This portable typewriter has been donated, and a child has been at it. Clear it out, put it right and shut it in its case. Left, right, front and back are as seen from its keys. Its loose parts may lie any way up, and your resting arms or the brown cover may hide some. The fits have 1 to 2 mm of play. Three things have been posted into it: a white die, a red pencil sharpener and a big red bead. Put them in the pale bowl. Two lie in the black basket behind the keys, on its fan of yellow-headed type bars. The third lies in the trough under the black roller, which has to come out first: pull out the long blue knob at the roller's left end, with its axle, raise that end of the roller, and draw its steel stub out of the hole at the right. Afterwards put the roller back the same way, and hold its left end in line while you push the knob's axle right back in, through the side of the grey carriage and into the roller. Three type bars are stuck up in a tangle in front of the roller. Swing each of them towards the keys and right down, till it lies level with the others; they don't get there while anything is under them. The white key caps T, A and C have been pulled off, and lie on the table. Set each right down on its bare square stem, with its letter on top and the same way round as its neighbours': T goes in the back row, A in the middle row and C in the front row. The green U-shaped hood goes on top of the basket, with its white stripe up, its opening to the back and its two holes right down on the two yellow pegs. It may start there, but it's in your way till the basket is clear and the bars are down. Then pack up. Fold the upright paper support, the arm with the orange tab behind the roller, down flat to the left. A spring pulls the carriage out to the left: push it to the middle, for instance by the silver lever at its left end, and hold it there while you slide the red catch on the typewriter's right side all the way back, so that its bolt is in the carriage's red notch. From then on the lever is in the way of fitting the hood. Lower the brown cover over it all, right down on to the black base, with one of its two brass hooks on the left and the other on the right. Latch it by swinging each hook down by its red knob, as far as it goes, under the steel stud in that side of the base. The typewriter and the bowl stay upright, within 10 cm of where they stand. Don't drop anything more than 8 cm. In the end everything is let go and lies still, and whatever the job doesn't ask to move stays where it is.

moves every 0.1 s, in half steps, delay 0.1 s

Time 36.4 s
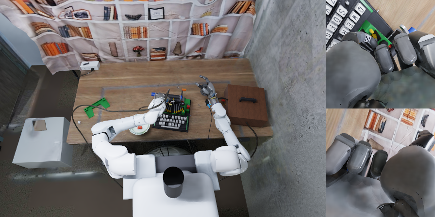C561 R557788466410492542465458416095e598766325 L490797414474596490497509600011e411743347

L455504479504490494500
L446504474505488492500e451484461
L430508469505484492500e443480452
L455504477502490496500
L458508475502492496500
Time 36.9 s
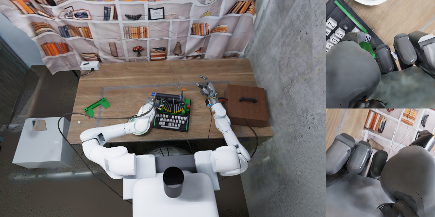C561 R557788466410492542465458416095e598766325 L476798409480598491486506599011e400741336

L446508474505488492500
L430512469505484492500
L455506477504490494500
L461518479504490494500
L453530479505486492500
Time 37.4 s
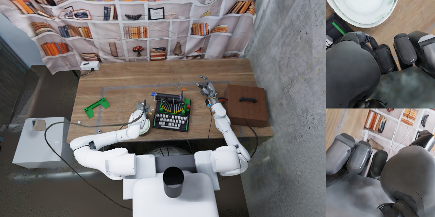C561 R557788466410492542465458416095e598766325 L464801404487599495477502597011e392738324

L440540472504484494500
L453548477504488494500
L471552482502490496500
L479548489502492498500e504526464
L485536491e506524468
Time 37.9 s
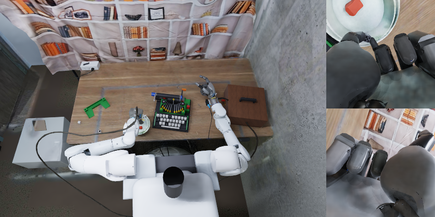C561 R557788466410492542465458416095e598766325 L454812399492600497467500594011e388739314

L492532493
L498526500
L500522500
L500518500
L500516500
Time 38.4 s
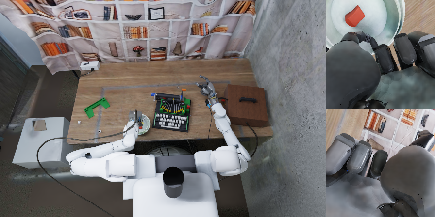C561 R557788466410492542465458416095e598766325 L453818399492600497466500594011e390742310

L502516498
L502512498e507516486
L502512498e507516486
L500510500
L498506502500498500514
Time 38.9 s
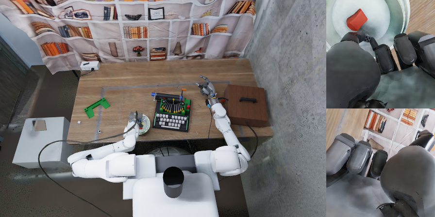C561 R557788466410492542465458416095e598766325 L453821398492600497466500594011e391745309

L500502502500500500514
L500500500500500500507
hold
hold
hold
